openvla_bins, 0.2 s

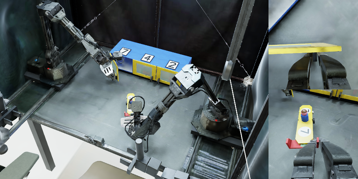R 13 118 1343, 0 -37 93, 100 -3 -1, 4. L -122 -69 1602, 42 54 73, 35 64 -68, 8. Camera 1076, 0 -73 -68

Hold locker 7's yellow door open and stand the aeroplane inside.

117 113 143 129 132 132 0 118 129 127 127 143 141 12
